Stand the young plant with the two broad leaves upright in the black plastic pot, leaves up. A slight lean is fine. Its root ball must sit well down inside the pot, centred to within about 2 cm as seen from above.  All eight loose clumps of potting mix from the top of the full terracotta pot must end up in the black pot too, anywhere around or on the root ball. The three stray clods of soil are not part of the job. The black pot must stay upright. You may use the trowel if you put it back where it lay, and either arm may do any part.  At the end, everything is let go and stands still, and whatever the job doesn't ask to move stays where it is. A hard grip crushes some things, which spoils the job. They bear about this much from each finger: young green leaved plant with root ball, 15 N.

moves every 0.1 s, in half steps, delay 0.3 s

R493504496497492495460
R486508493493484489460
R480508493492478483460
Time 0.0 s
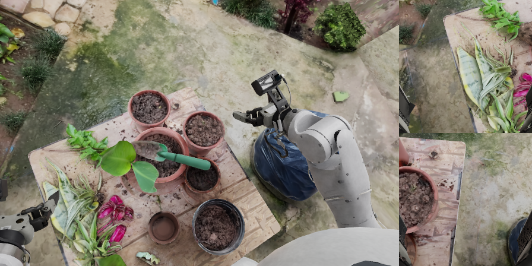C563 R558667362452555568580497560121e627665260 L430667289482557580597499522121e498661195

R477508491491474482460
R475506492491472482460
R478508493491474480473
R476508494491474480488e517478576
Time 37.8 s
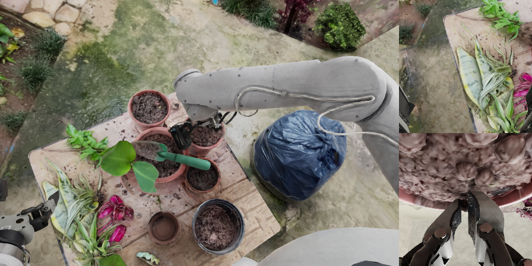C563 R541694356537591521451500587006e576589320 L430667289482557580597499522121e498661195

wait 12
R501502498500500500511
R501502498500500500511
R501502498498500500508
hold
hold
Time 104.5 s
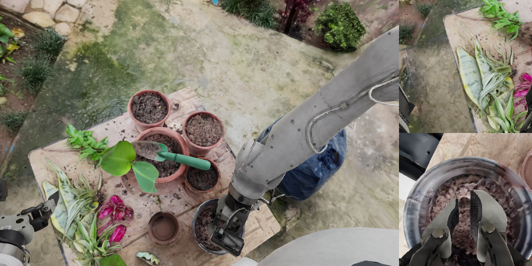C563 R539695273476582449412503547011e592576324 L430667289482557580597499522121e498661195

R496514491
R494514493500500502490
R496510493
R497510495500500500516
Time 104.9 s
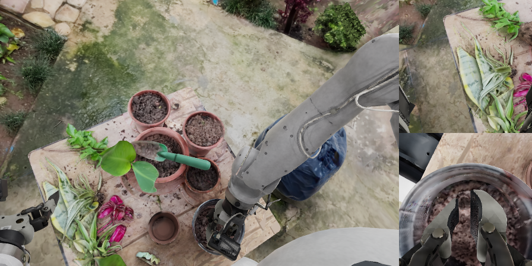C563 R538700271476582448412504547011e589580325 L430667289482557580597499522121e498661195

R497510495500498500516
R497508497500498500512
R498502499
hold
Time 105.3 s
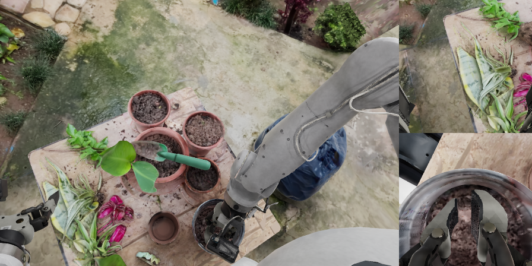C563 R538702270475582448412503547018e588582325 L430667289482557580597499522121e498661195

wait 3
R503468514501502504500
R511436528501502506500
R503416553500502508507
R492412568501504512507
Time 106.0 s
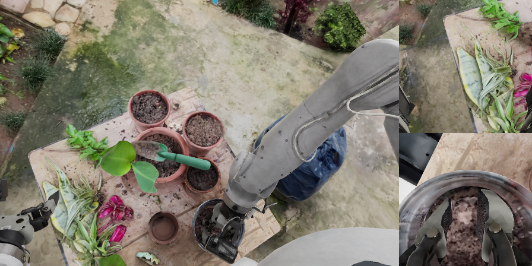C563 R538702270475582448412503547025e589581324 L430667289482557580597499522121e498661195

R472438571504506517500e567470506
R460464563503506520500e552502510
R453474559501508520500
R472484536501506512500
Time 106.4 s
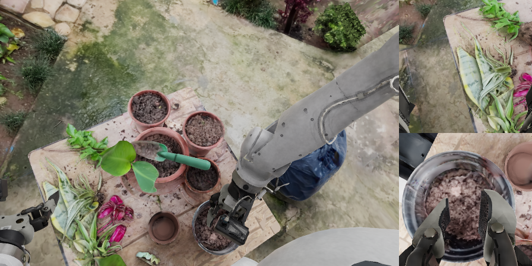C563 R537687279469580448412497547031e598571325 L430667289482557580597499522121e498661195

R469488534501504512500
R456486546500504516500
R448486558500506518500
R468492537500504510500e512522507
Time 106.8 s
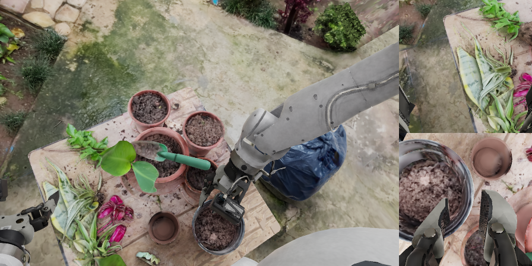C563 R530682289459576450415486550031e605572326 L430667289482557580597499522121e498661195

R467494535500504510500e513524509
R457488543500506516500
R450486556502506518500
R470492536500504510500
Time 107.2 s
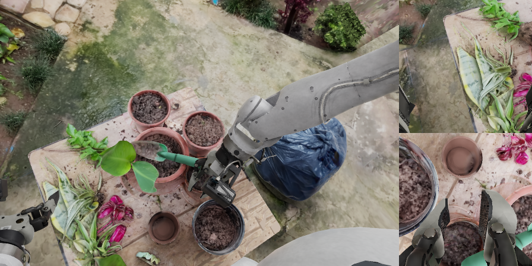C563 R522680297450572452417478552031e606575327 L430667289482557580597499522121e498661195

R467494535501504512500
R457490542500504516500
R449488554500506518500e498538507
R467494535501504512500e503530505
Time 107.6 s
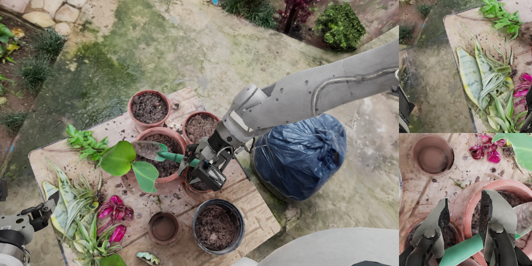C563 R514677306442567454422469554031e606579328 L430667289482557580597499522121e498661195

R467500533500504510500
R456500538501504512500
R452502539501504512500
R463502527500502510500
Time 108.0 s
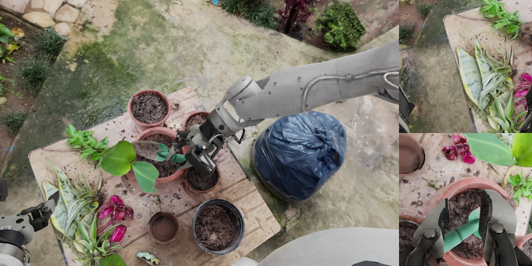C563 R506676314434561456426462556031e606584329 L430667289482557580597499522121e498661195

R472508519501502506500
R475512514501500504500
R476510510499500504500e487528499
R482510509e492526500
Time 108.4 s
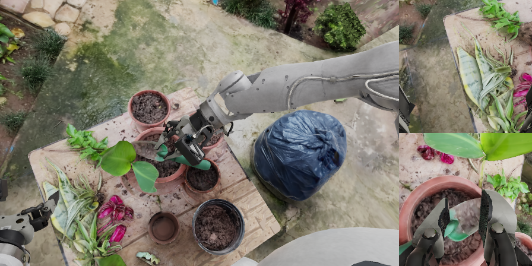C563 R498676321429556458431455557031e601590329 L430667289482557580597499522121e498661195

R485508506499502502500
R487506505
R486506503501500504500
R487506505
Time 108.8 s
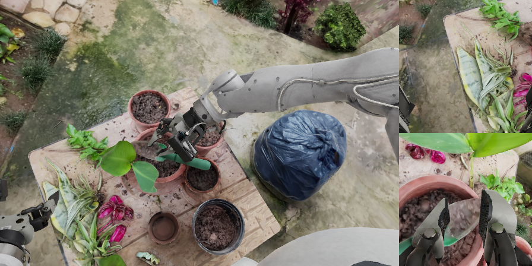C563 R493677324427554458433454558031e598594329 L430667289482557580597499522121e498661195

R489506505
R492502502
R496502499
hold
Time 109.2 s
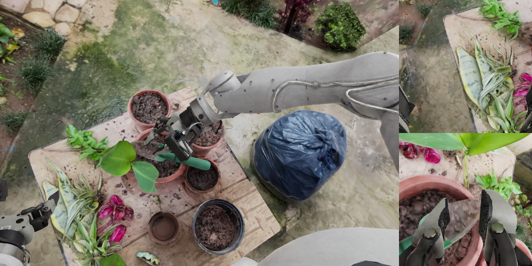C563 R491679325426553459434452558031e596596328 L430667289482557580597499522121e498661195

hold
hold
hold
R480514486
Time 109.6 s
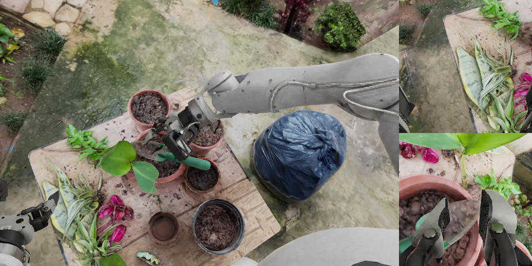C563 R490679325426553459434452558031e595597328 L430667289482557580597499522121e498661195

R458528473
R453534466
R456532470
R464526478
R471522480
R481514488e490524492
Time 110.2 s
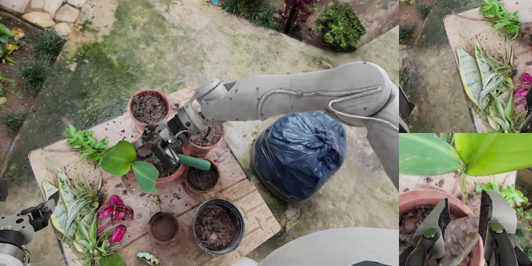C563 R484683321426553458433453558031e590601326 L430667289482557580597499522121e498661195

R486510493e495518495
R494504499499502502495
R499502502500502500495
R500500500500500500492
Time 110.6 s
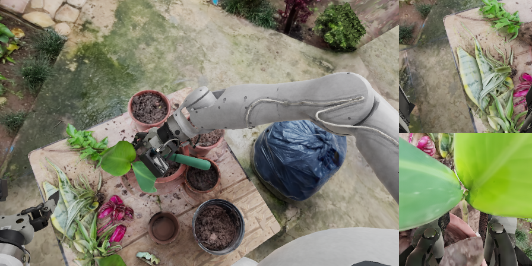C563 R478688317426553458433452557031e585606323 L430667289482557580597499522121e498661195

R500500502500500500492
R500500500500500500492
R500500500500500500492
R500500500500500500492
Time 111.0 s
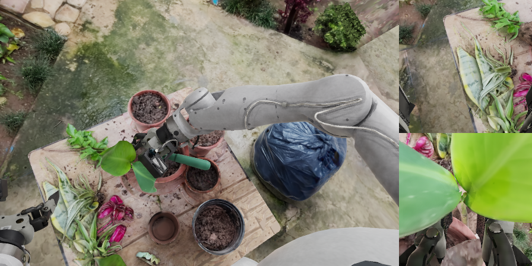C563 R477688317426553458434452558024e584607323 L430667289482557580597499522121e498661195

R500500500500500500492
R500500500500500500494
R500500500500500500495
hold
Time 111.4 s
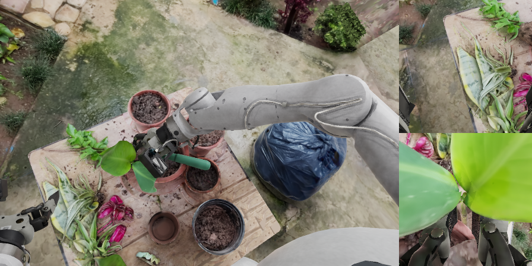C563 R477688317426553458434452558013e584607323 L430667289482557580597499522121e498661195

hold
hold
hold
hold
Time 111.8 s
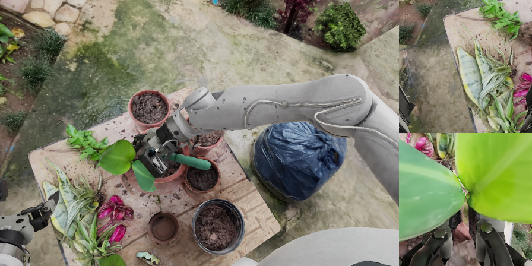C563 R477688317426553458434452558007e584607323 L430667289482557580597499522121e498661195

hold
R489482498
R477466497
R464446488
R458438481
R460426473
R464416470
R478406477
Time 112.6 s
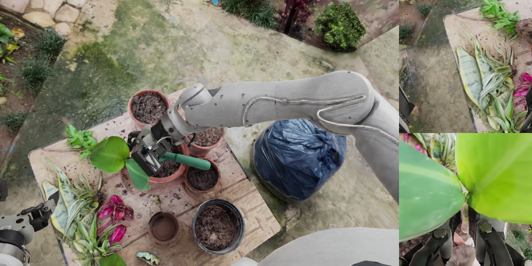C563 R473682316426553459434453558007e583604323 L430667289482557580597499522121e498661195

R492404485e526458512
R500438498e523478511
R497472503
R500496502
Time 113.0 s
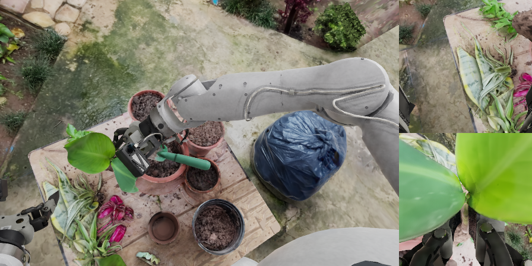C563 R468667311426553458433453558007e583596323 L430667289482557580597499522121e498661195

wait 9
R500464502498494499500
R501428506498490499500
R525414500498484499500
R556424484495478497500
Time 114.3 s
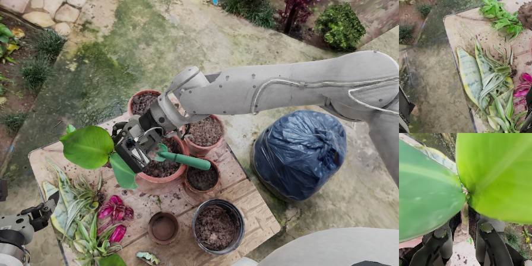C563 R468661310427553457433453557007e586592325 L430667289482557580597499522121e498661195

R571462479495480497500e549476515
R569490477495486497500
R570504473495486495500
R543502483497492497500
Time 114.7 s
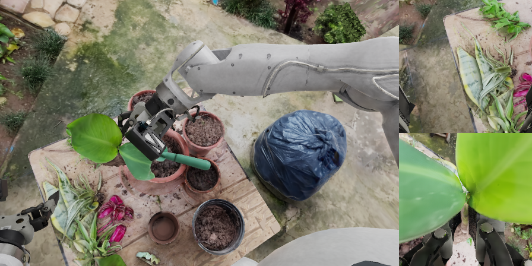C563 R474647308433553448426456550007e589585325 L430667289482557580597499522121e498661195

R544504485498492499500
R560506475497488497500
R570508473495486495500
R544504485497492497500
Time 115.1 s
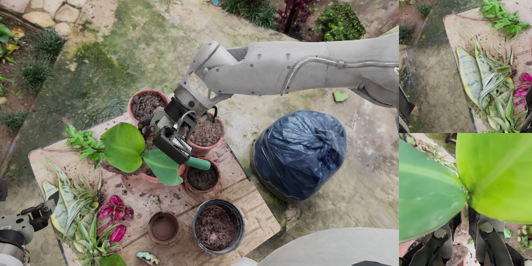C563 R486646304440553440420459544007e597583327 L430667289482557580597499522121e498661195

R544504485497492497500
R560504477497488497500
R571508472495486495500
R545504483497492497500e518482498
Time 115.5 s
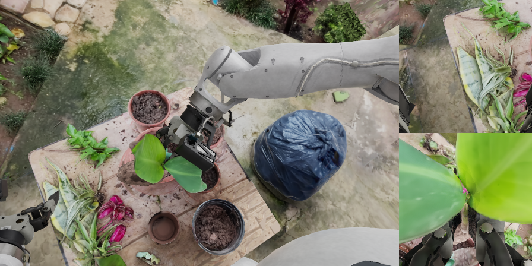C563 R498646298446553434416461538007e604582329 L430667289482557580597499522121e498661195

R543504483497492497500e517480496
R558504476497488497500
R571508470495486495500
R545504483495492497500
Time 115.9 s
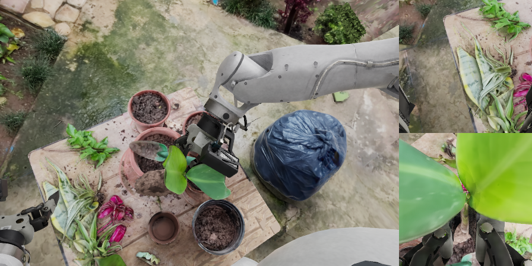C563 R508647294452552429413464532007e609581329 L430667289482557580597499522121e498661195

R543504483497494497500
R558506476497488497500e523482494
R571506470495486495500e525482494
R546506485497492497500
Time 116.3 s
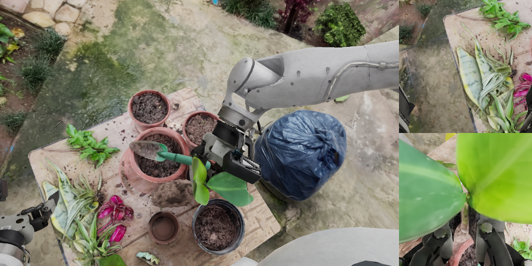C563 R519648289460552424409466525007e615579328 L430667289482557580597499522121e498661195

R543504483497492497500
R558504476497488497500
R571504470495486495500
R545504483495492497500e513484495
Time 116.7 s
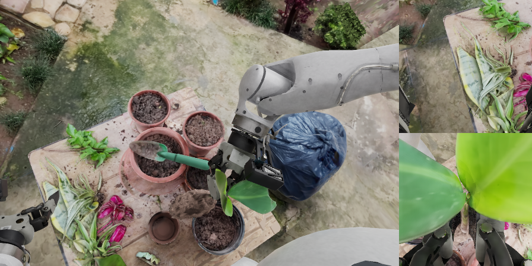C563 R530649285467551420407468518007e619576328 L430667289482557580597499522121e498661195

R539516484495492497500e503490497
R552530479497488495500
R554530476497488495500
R530546487495494497500
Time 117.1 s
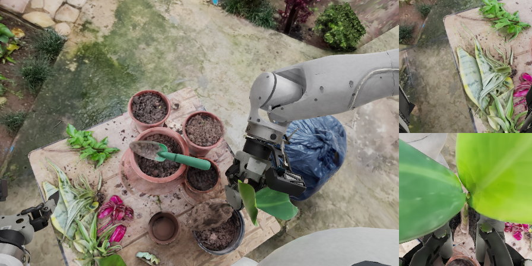C563 R540649280474549417405470512007e623575327 L430667289482557580597499522121e498661195

R509564496
R505558497
R505550497
R503548497
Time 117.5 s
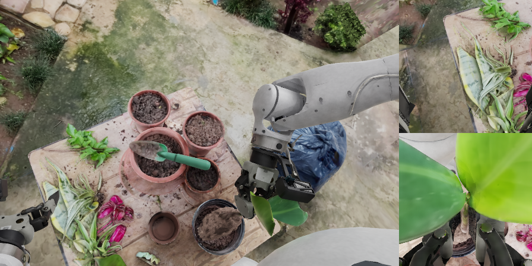C563 R548655277480549415405471505007e624577327 L430667289482557580597499522121e498661195

R504548499
R503530497
R503524497
R502526500
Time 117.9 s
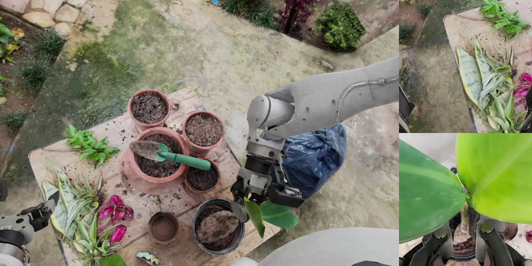C563 R548667277481548415404471505007e620583329 L430667289482557580597499522121e498661195

R504526499
R503522497
R503520497
R504520499
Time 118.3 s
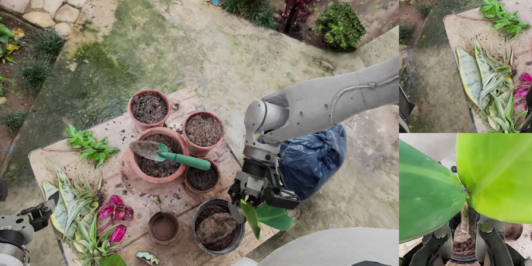C563 R548671277481548415404471505007e618586330 L430667289482557580597499522121e498661195

R504520499
R504518499
R504512499
R504508499
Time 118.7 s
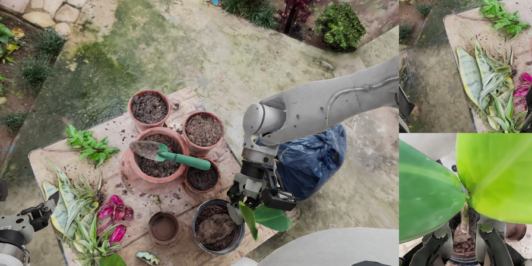C563 R548674277481548414404471505007e617588330 L430667289482557580597499522121e498661195

R501504498
R503504497
R504504499
R504504499
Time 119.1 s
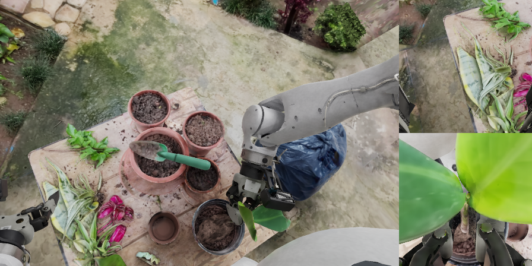C563 R548676277481548414404471506007e616589330 L430667289482557580597499522121e498661195

R502504500
R502504500
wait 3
R500502500500498498525
R500502500500498500525
R500498500500498500516
hold
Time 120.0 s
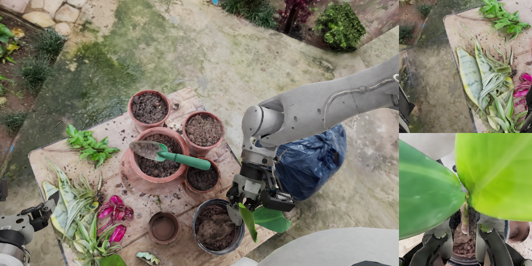C563 R549676277481548414404472505011e616589330 L430667289482557580597499522121e498661195

hold
hold
hold
R504486524
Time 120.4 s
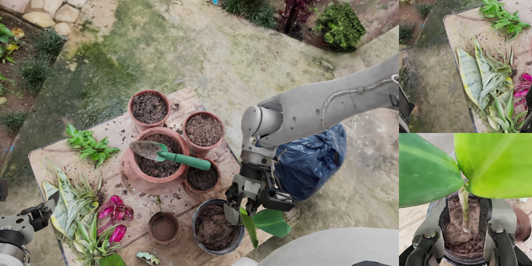C563 R549676277482548414404473505031e615589330 L430667289482557580597499522121e498661195

R509474545
R508472558
R508476551
R507482544
R505488530
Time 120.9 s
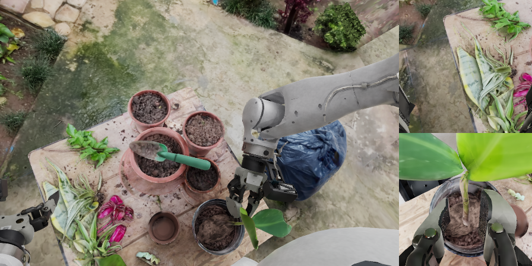C563 R550673282483547414404472504031e616587330 L430667289482557580597499522121e498661195

R504490524
R505490521
R505492521
R504494517
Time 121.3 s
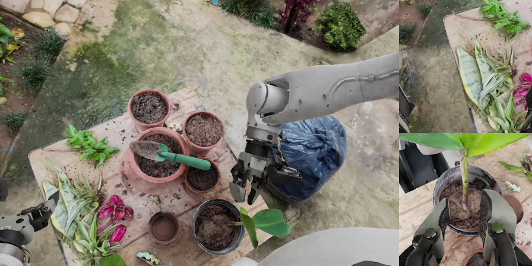C563 R551669289483548414404472504031e618584329 L430667289482557580597499522121e498661195

R504494516
R504494516
R504494516
R503496514
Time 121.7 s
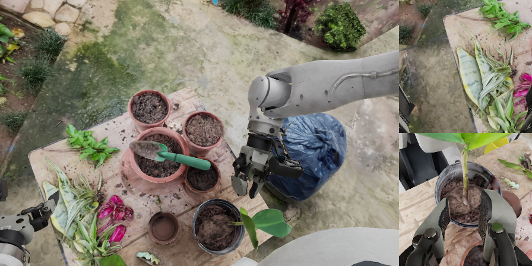C563 R552667292483548414404472504031e618583329 L430667289482557580597499522121e498661195

R502498508
R501500504
hold
hold
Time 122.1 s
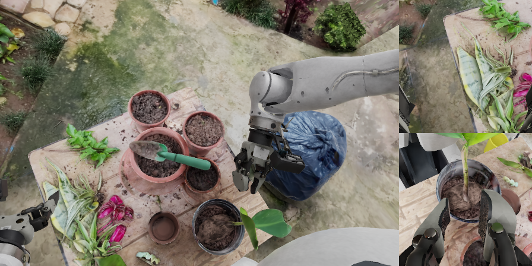C563 R552666295483548414404472504031e618583329 L430667289482557580597499522121e498661195

hold
hold
hold
hold
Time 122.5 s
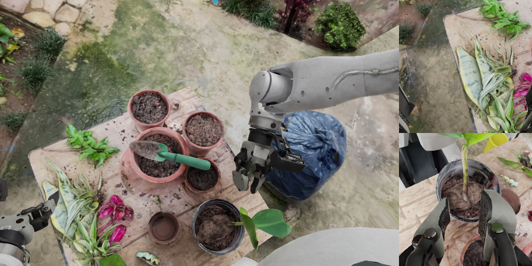C563 R552666295482548414404472504031e618583329 L430667289482557580597499522121e498661195

hold
hold
hold
hold
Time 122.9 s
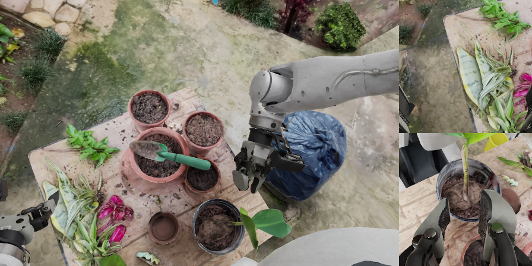C563 R553666295482548414404472504031e619583329 L430667289482557580597499522121e498661195

hold
hold
hold
hold
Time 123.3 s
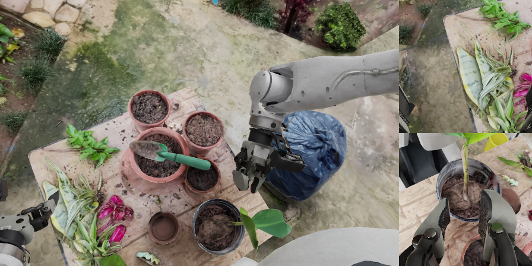C563 R553666295482548414404472504031e619583329 L430667289482557580597499522121e498661195

done
